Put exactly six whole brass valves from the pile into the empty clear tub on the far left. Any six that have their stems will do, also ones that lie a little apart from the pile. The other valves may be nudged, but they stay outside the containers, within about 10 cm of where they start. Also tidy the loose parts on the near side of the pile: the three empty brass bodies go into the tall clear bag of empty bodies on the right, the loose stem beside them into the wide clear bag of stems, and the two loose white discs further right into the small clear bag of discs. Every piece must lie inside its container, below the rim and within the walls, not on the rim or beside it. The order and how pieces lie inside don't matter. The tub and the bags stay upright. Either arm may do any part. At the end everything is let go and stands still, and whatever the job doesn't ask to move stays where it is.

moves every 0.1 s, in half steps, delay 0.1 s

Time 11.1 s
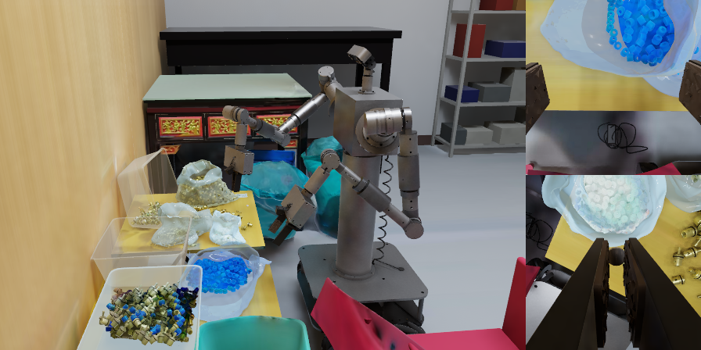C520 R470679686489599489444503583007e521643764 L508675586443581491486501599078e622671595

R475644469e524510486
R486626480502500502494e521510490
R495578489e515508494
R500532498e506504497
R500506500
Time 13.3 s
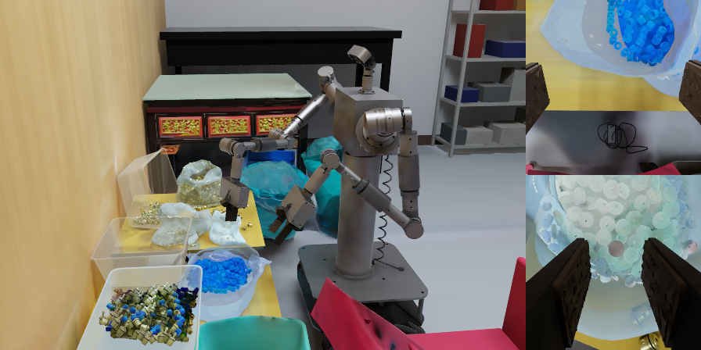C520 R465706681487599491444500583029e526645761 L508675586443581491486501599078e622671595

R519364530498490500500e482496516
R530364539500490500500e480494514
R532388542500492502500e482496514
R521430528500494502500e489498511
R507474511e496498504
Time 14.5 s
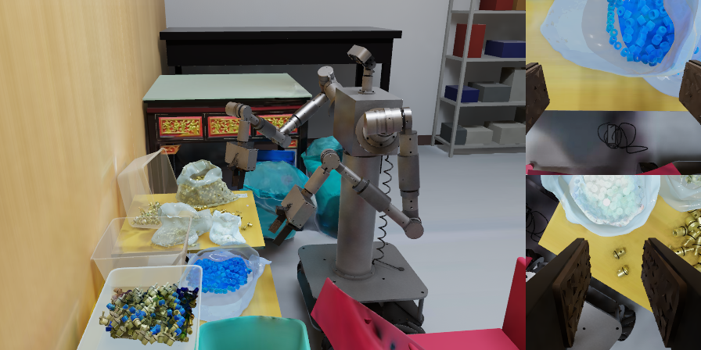C520 R473676692489599490436500576029e523646766 L508675586443581491486501599078e622671595

R552688574514486485500e591580536
R563672573514488485500e591570532
R549610549509492489500e560540519
R522544520504498496500e525516509
R504508504
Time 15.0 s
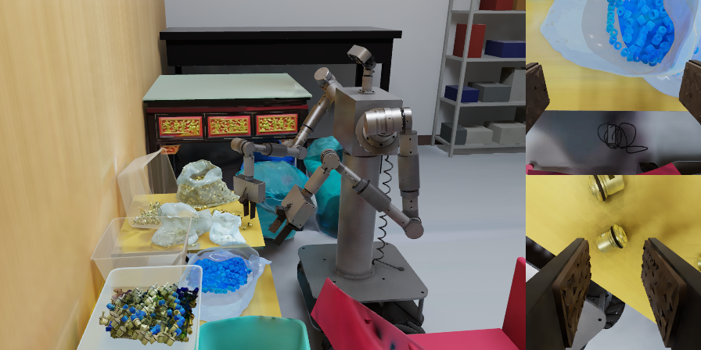C520 R484714707500600500428500569029e541661773 L508675586443581491486501599078e622671595

hold
hold
hold
R502512496500500500515
R505522494500500500515
R503524494
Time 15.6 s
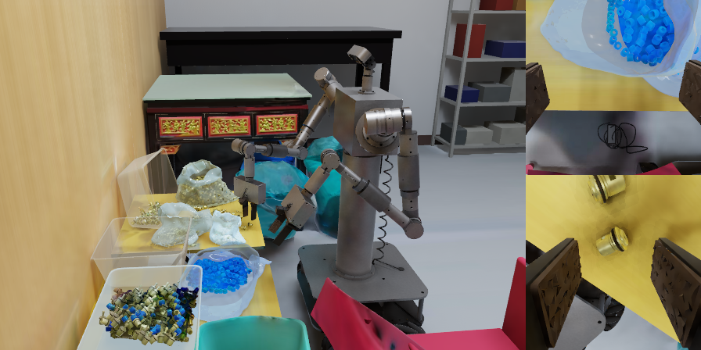C520 R484715707499600500428500569042e542662773 L508675586443581491486501599078e622671595

R502520496
R502518498
R500518500e491502511
R500518502e488502515
R498516502
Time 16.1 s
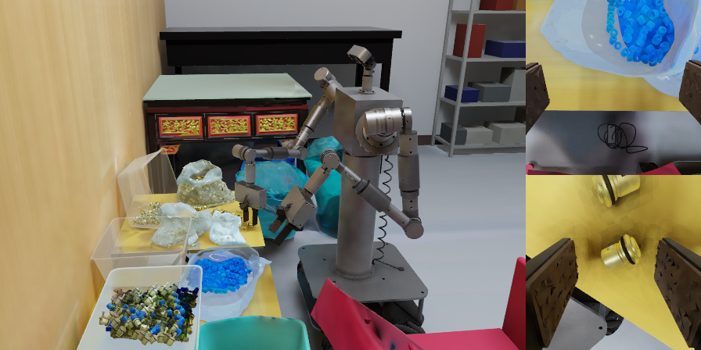C520 R485721706499600500428499569044e542662774 L508675586443581491486501599078e622671595

R498514500
R500512500
R502510500
R500508500
R500510500
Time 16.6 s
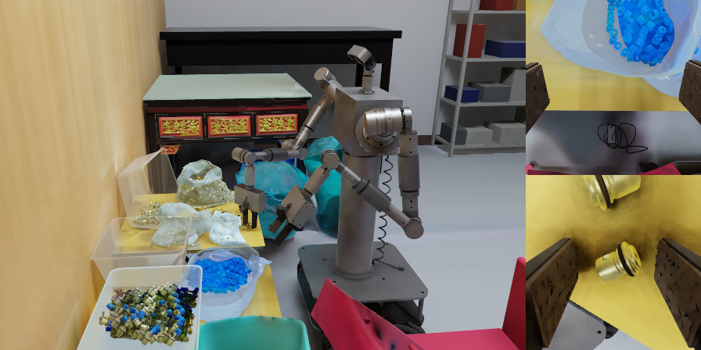C520 R484724706499600500428499569044e542663775 L508675586443581491486501599078e622671595

R500506500
R500500500500500500460e491500507
R500500500500500500460e491500509
R500500502500500500476
R500500502500500500477
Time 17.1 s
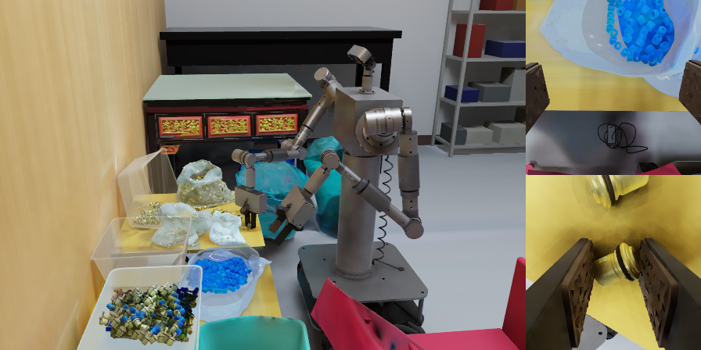C520 R485725706499600500428500569024e541663776 L508675586443581491486501599078e622671595

R500500500500500500477
R500500500500500500477
R500488500
R500476500
R500472500
R500484500
hold
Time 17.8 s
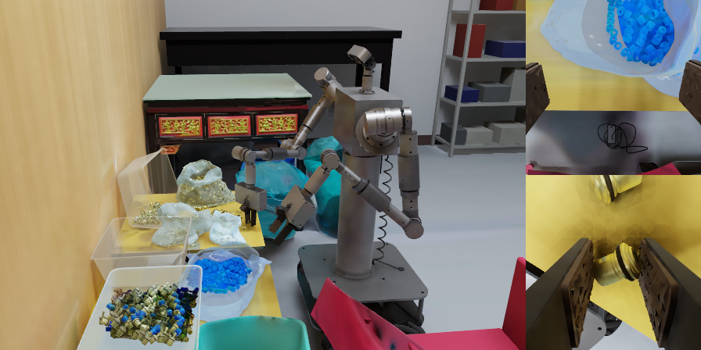C520 R485722706499600500428499569024e540662776 L508675586443581491486501599078e622671595

hold
hold
R487494511500504500490e491498507
R456472536498514502490e467494527
R416440569497526506490e440488554
R387408601497536508490e416476575
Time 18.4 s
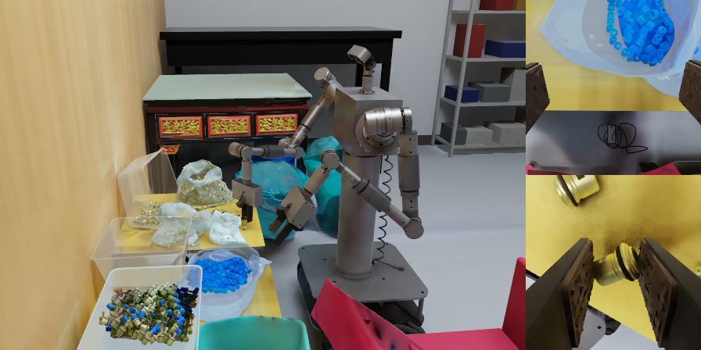C520 R479717712498600499433499575024e535661781 L508675586443581491486501599078e622671595

R376380624497542510490e404462592
R378356640497544514490e402448608
R396342644496542516490e407436615
R418340642497538514490e419428616
R444350633499534514490e434424608
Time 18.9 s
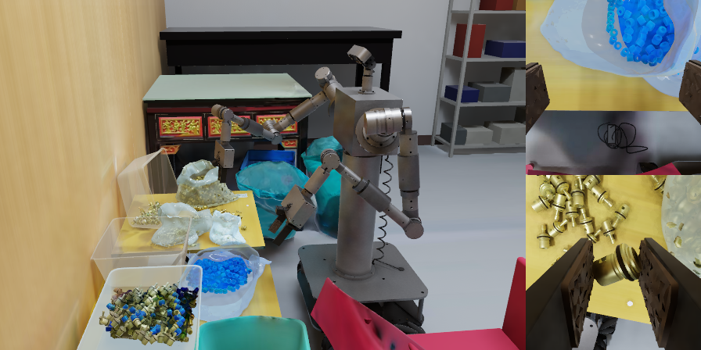C520 R450682745488599498468498595024e512649806 L508675586443581491486501599078e622671595

R464368615501528514490e452430593
R481400584501520510490e468444569
R492442553500512504490e483464542
R496478522e494486517
R498496504
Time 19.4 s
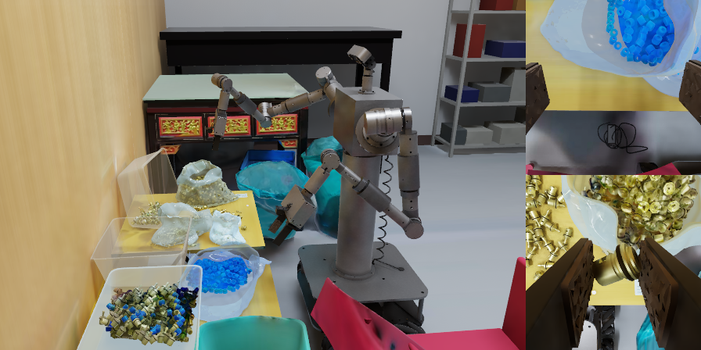C520 R443655768479598501487497599024e502635825 L508675586443581491486501599078e622671595

hold
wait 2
R492510501500502502490e504504502
R473538509498508504490e513516507
R450576521495514506490e525530515
R434608537495520506490e536538520
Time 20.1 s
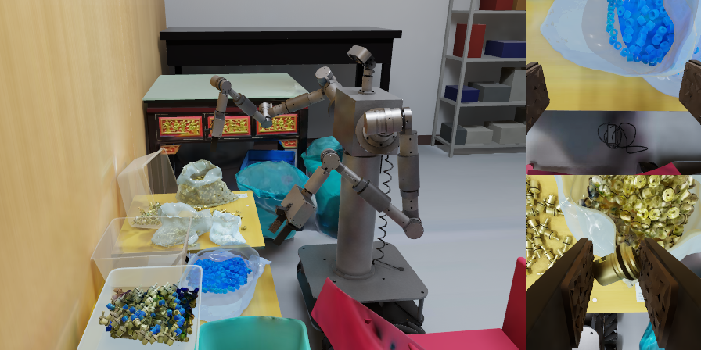C520 R438660769477597500491498600024e504637827 L508675586443581491486501599078e622671595

R430624551495522508490e542542523
R437630564497522510490e546542525
R452622569501520508490e544538523
R467600561501514506490e535528516
R482562540502508504490e521518510
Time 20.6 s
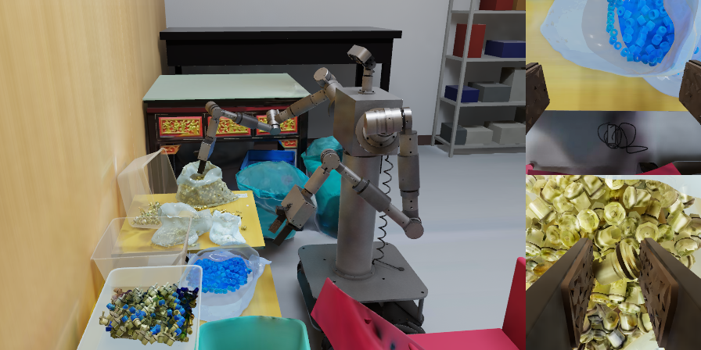C520 R422692784470595502510501600024e514647832 L508675586443581491486501599078e622671595

R496524516e508506503
R500504502
hold
hold
hold
R500500500500500500514
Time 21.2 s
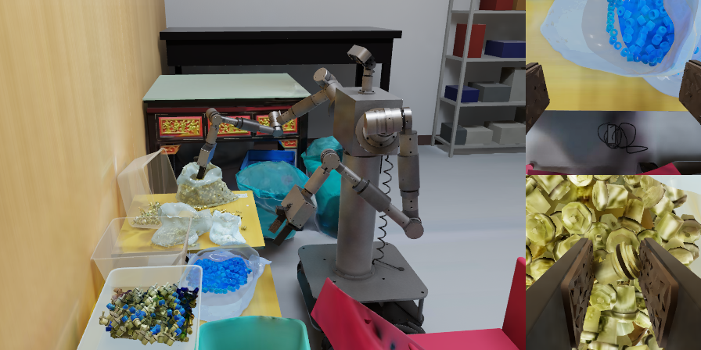C520 R421698788469595505512499599024e516649834 L508675586443581491486501599078e622671595

R500500500500500500510
hold
hold
hold
hold
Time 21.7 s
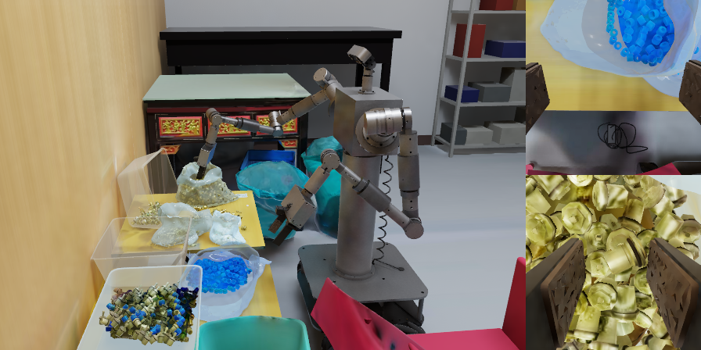C520 R421698788469595505512499599035e516649833 L508675586443581491486501599078e622671595

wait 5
R505488490498500498500e494496495
R518458464499496494500e482488484
R535420433497490490500e467478468
R553386415497484488500e456470457
R570368413499480486500e451462451
R583360418501478486500e449456446
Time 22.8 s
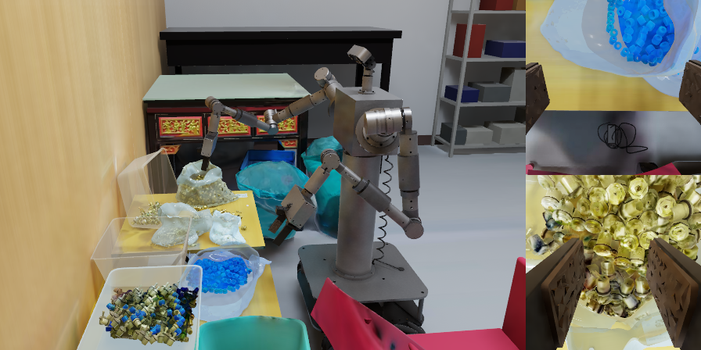C520 R431679774477597501504500600035e509644826 L508675586443581491486501599078e622671595

R589366435503478488500e455454447
R583380455505480490500e461456452
R567408473507484493500e470464463
R540446486505490494500e482476476
R515478494e493490491
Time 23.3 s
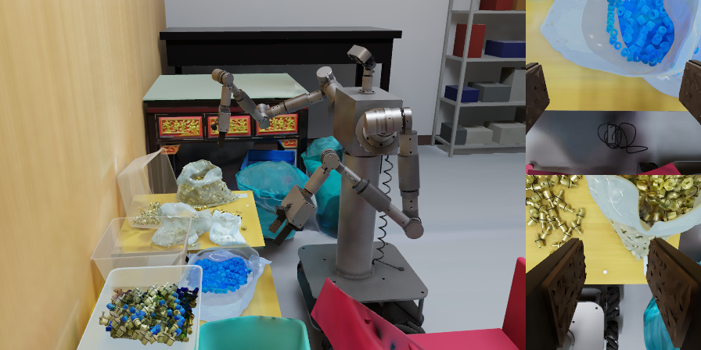C520 R451649761487599502487496599035e499634815 L508675586443581491486501599078e622671595

R502496498
hold
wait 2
R502522498e510516501
R513578495500494496500e536552502
R531646493501490492500e572594502
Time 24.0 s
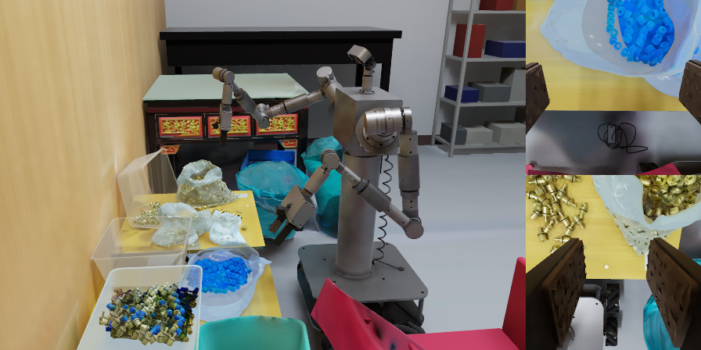C520 R453651760488599502485496599035e502636814 L508675586443581491486501599078e622671595

R553694494499488490500e608620504
R579710498499488488500e637624502
R596704504499490488500e651612498
R602680507499492490500e651590496
R590636508499494492500e627562495
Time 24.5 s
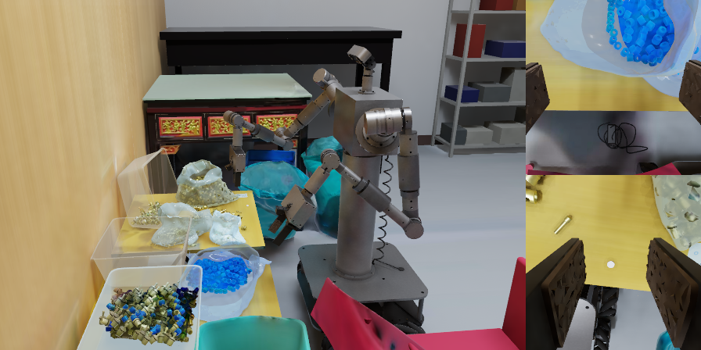C520 R470701759497600501474498596035e530663814 L508675586443581491486501599078e622671595

R558578506499496494500e579532496
R526530503e532512497
R506506501
hold
hold
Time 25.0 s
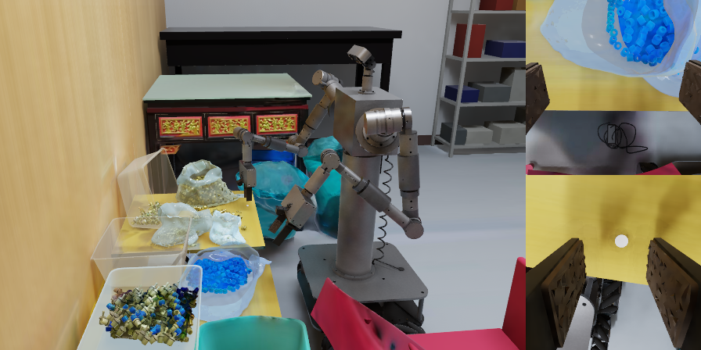C520 R481715760500600500471500596034e546671813 L508675586443581491486501599078e622671595

hold
R500512500500500500494
R500522502500500500494
R500522504
R502522504
R502520502
R502518502
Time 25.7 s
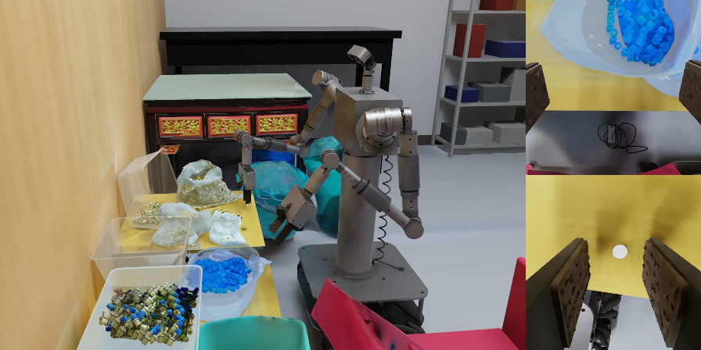C520 R480720761499600500472500596030e548671814 L508675586443581491486501599078e622671595

R502516502
R500514502
R500514502
R500512500
R500508500
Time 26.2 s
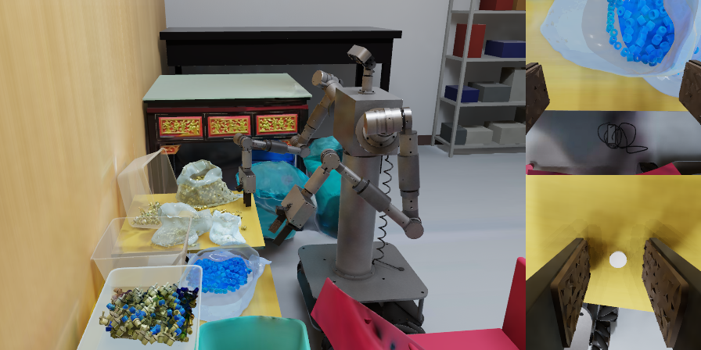C520 R480724761499600500472500596030e549672814 L508675586443581491486501599078e622671595

R502506500
R502506500
R500504500
R500502500500500500471
R500502500500500500471
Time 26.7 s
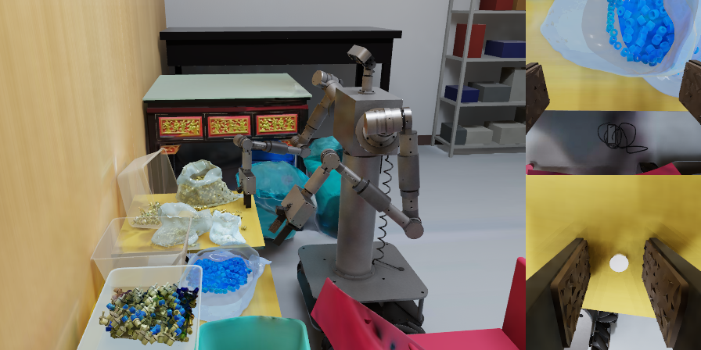C520 R480725761499600500472500596020e550672814 L508675586443581491486501599078e622671595

R500500500500500500490
R500500500500500500494
R500500500500500500494
R500500500500500500494
R500488500
R500476500
R500472500
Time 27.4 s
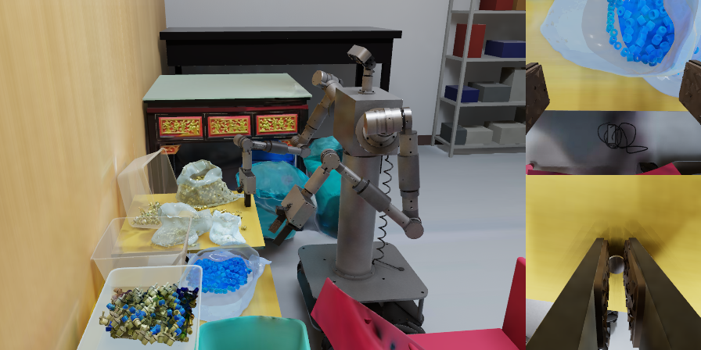C520 R480724761500600500471500596007e550672814 L508675586443581491486501599078e622671595

R500486500
hold
hold
hold
R492494483498498500494e489498491
R468478438494496501494e464490464
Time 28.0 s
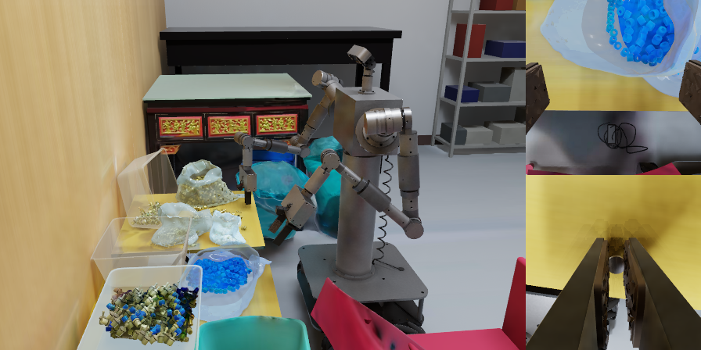C520 R480721761500600500471500596007e547671812 L508675586443581491486501599078e622671595

R444456383488492503494e433476432
R435432338483486504494e413460406
R438408308483482506494e407442388
R453396298485480506494e412426380
R471388302487478507494e426418381
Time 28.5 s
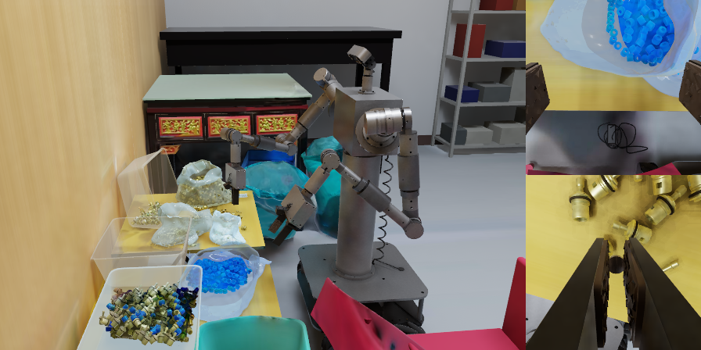C520 R466705724498599488460510591007e530661793 L508675586443581491486501599078e622671595

R490398332491480507494e447420396
R502416369493484505494e464432420
R502446422496490504494e481456452
R501478470e494484481
R501496494
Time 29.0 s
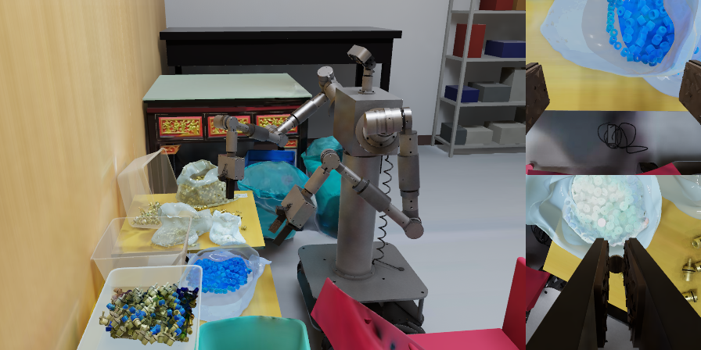C520 R464685689495598480447514584007e518645771 L508675586443581491486501599078e622671595

hold
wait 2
R500528484e509502493
R501588452498494502494e525508476
R511630433498490504494e536510466
R518610448500492504494e531508471
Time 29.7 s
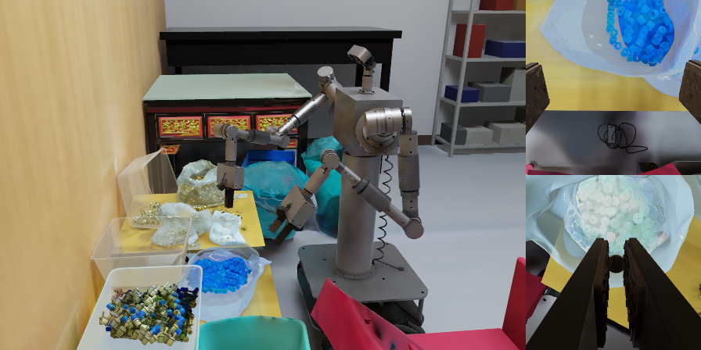C520 R464697682495598479445515582007e521645768 L508675586443581491486501599078e622671595

R512548479e514502485
R504508496
hold
hold
hold
R500500500500500500522
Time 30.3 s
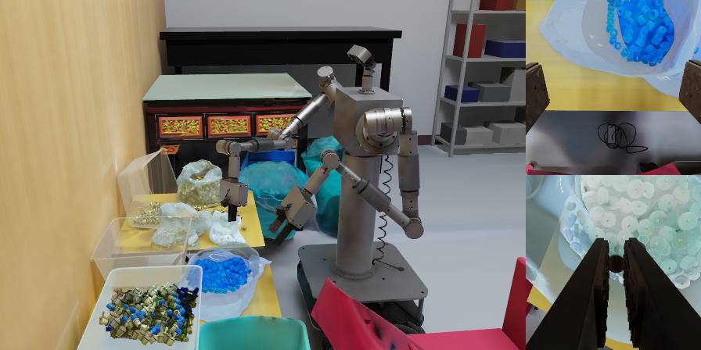C520 R467708678495598480443514581007e525647765 L508675586443581491486501599078e622671595

R500500500500500500522
R500500500500500500510
hold
hold
hold
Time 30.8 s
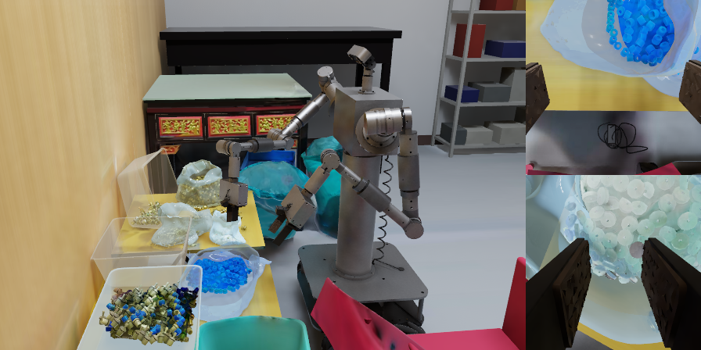C520 R467708678495598480443514581029e524647765 L508675586443581491486501599078e622671595

hold
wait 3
R496476500e494496501
R489414505496504502500e483492510
R488354515489506505500e474490521
R497332528489506509500e469490525
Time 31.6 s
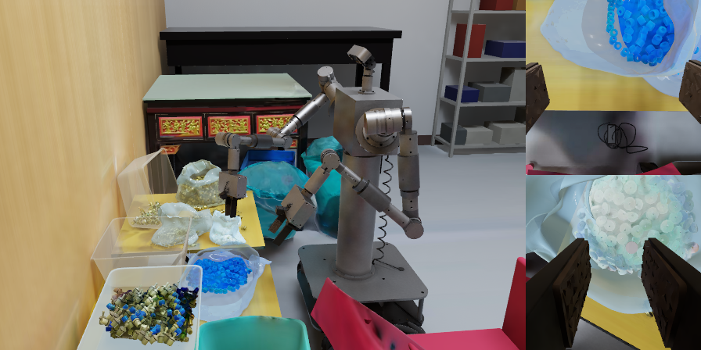C520 R465695679493597478444515582029e522645766 L508675586443581491486501599078e622671595

R507348533493504509500e471488523
R509404527495502506500e480490514
R503462510e493496507
R500494502
hold
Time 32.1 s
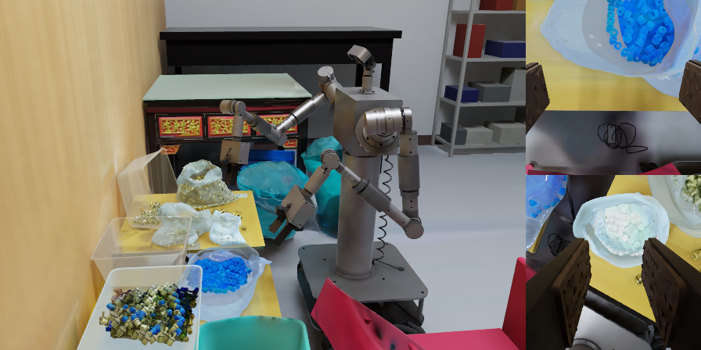C520 R466668684487595472445517582029e517644771 L508675586443581491486501599078e622671595

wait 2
R495560550511510489500e508518517
R503690661536532468500e534560556
R536772747553546451500e557588585
R536666657533526469500e539552552
R536594596518514482500e527532533
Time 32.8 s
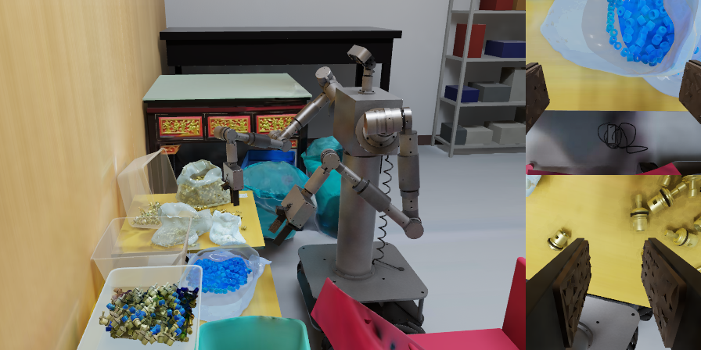C520 R469705717507600498467504594029e524654781 L508675586443581491486501599078e622671595

R521548550509508491500e516516518
R508518521504504496500
hold
hold
hold
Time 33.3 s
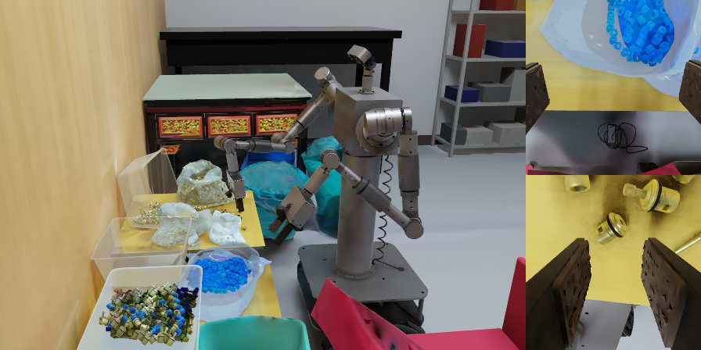C520 R473714727513599504472499596029e527658785 L508675586443581491486501599078e622671595

R500512498500504500514
R503524494500508500514
R503526494500510500500
R502518496500508498500
R502516498
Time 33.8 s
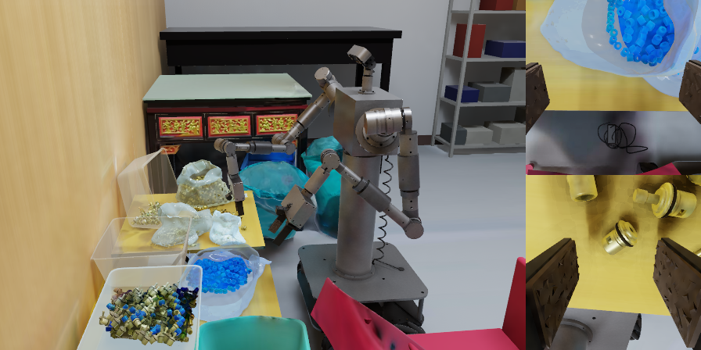C520 R473718725513599503477500597043e528659784 L508675586443581491486501599078e622671595

R502518500
R502518502
R502516502
R502514500
R502514500
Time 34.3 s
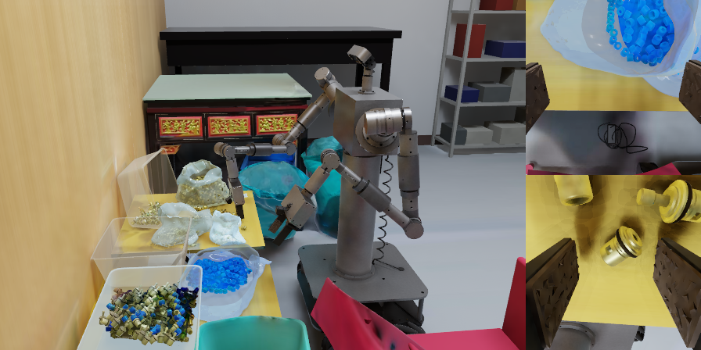C520 R473722725513599502479501598043e529659784 L508675586443581491486501599078e622671595

R502510500
R502508500
R502508500
R502506500500500500460
R500502500500500500460
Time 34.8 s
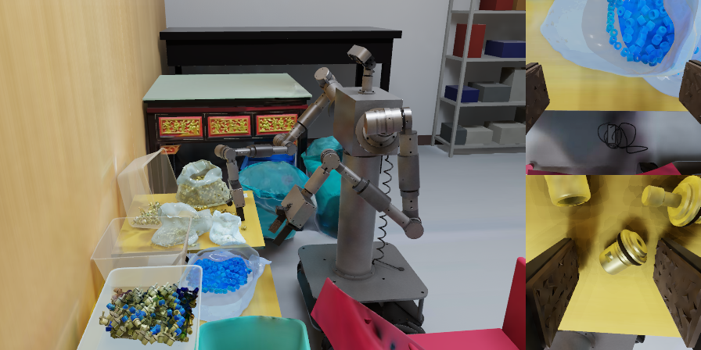C520 R474724725513599502479501598034e529660784 L508675586443581491486501599078e622671595

R500500500500500500477
R500500500500500500477
R500500502500500500477
R498488500
R496476500
R496474500
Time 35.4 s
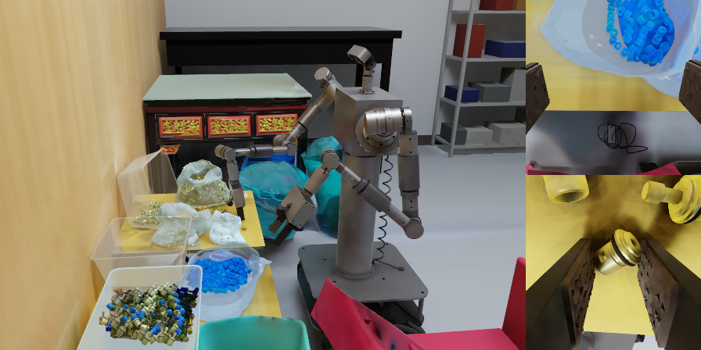C520 R474724725514599503479500598024e530660784 L508675586443581491486501599078e622671595

R498484500
R500496500
hold
hold
R472472515502504504490e483492510
R406396552504518515490e436464531
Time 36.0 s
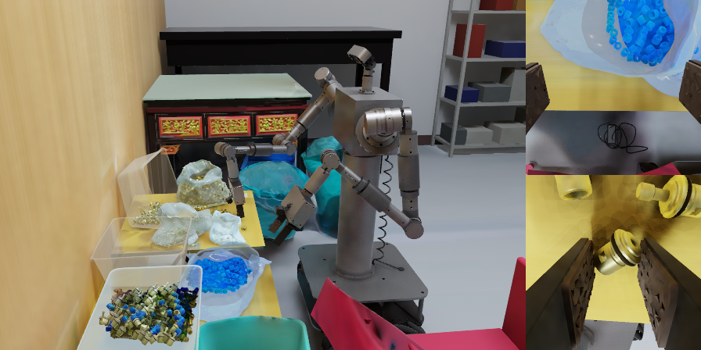C520 R473720726513599503479500598024e527657785 L508675586443581491486501599078e622671595

R343302592505530527490e389428559
R326232618502538534490e367394574
R404332572502522522490e423430546
R430334571500520520490e435424545
R434290590499528524490e426402556
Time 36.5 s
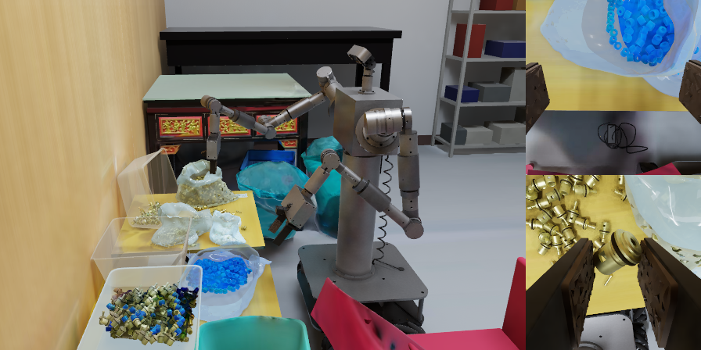C520 R442673747493600505504495600024e505641797 L508675586443581491486501599078e622671595

R450328571500520522490e445418544
R483434528499506508490e480466518
R497490506
hold
hold
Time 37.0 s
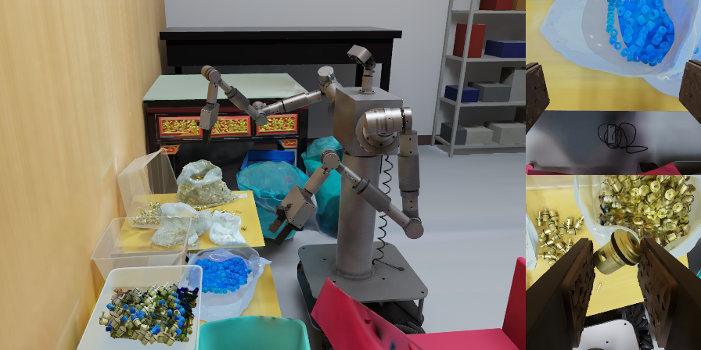C520 R434646758482598505516498599024e496629805 L508675586443581491486501599078e622671595

hold
R489522505500502502490e506510505
R466580516499508506490e523540514
R446644534499514510490e545572527
R444684552501516514490e565588535
R457690564502516514490e572588538
R475666564503512510490e567572533
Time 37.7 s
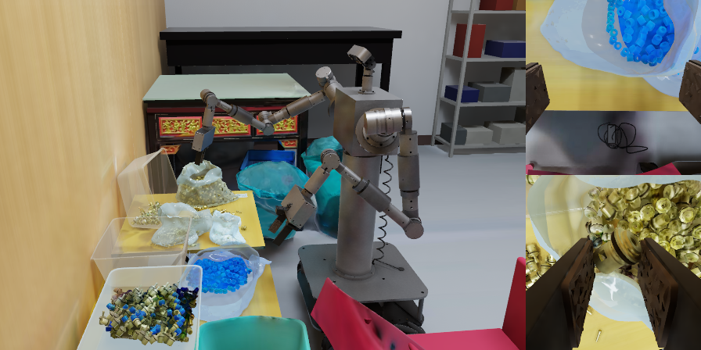C520 R422677766474596507526500597024e505642810 L508675586443581491486501599078e622671595

R490604541501506508490e546544521
R500542518e521518510
R502508502
hold
hold
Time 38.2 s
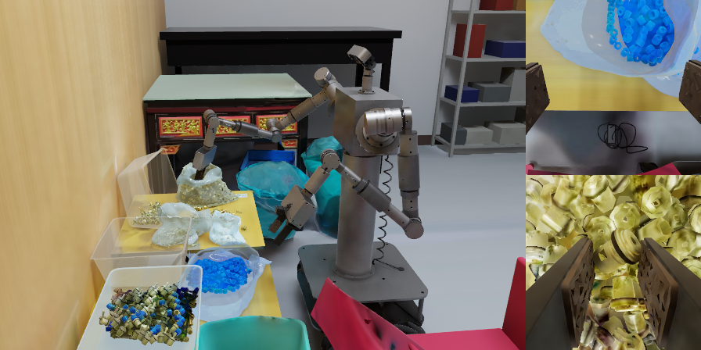C520 R420697774470595509530500595024e514652815 L508675586443581491486501599078e622671595

hold
R498500500500500500514
R500500500500500500510
hold
hold
hold
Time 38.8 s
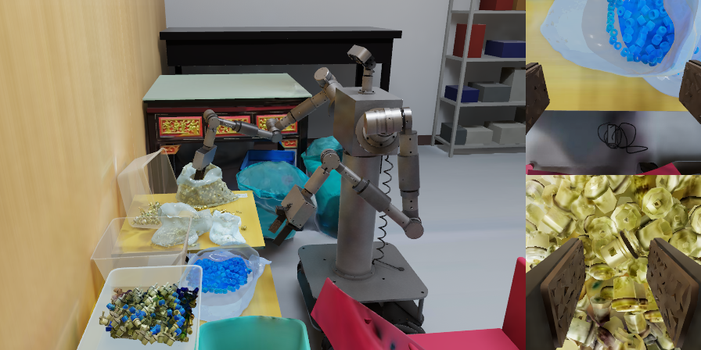C520 R420697774470595509530500595035e514651815 L508675586443581491486501599078e622671595

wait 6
R505466492e486488497
R523394476498502496500e465468492
R540348468498504496500e451452489
R535374478e463460492
R515444490e482480496
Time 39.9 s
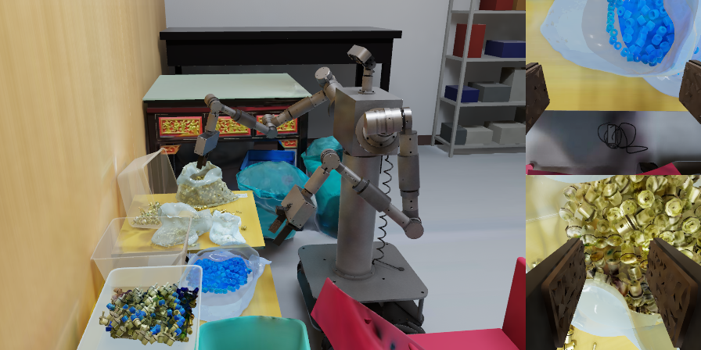C520 R426675769472596509532501595034e508646814 L508675586443581491486501599078e622671595

R504490496
hold
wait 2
R531512477498504496500e510512485
R604530429495510487500e533540451
R658538398494514483500e556558430
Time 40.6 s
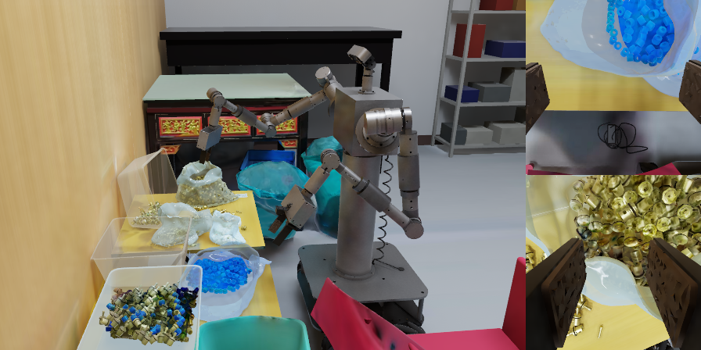C520 R433672764474596509535501594034e508645811 L508675586443581491486501599078e622671595

R631526419495512487500e551546441
R558510464499504494500e523518472
R509502493
hold
hold
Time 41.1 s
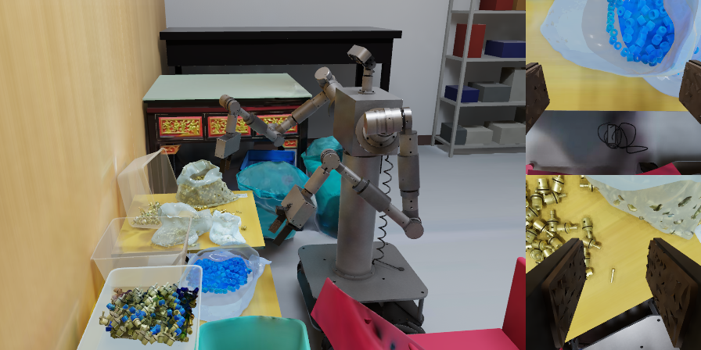C520 R454677751482598508541500591034e518654801 L508675586443581491486501599078e622671595

hold
R513550489498502498500e531524493
R548658465496508496500e601570475
R588726451497512492500e655592460
R587678461497508492500e630564466
R548580481e562526484
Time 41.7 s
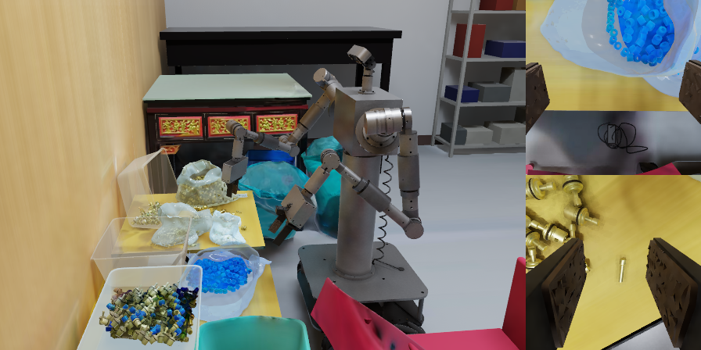C520 R465709744486599507546500589034e535665797 L508675586443581491486501599078e622671595

R508514497
hold
hold
hold
R500512502500504500492
R500522504500506500492
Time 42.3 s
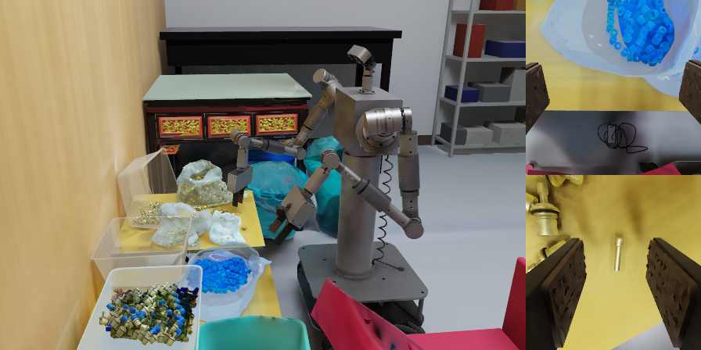C520 R469715743488599506547501588032e542668795 L508675586443581491486501599078e622671595

R497524506502506500500
R497522506502506500500
R500520504500506500500
R500518504
R500516504500504500500
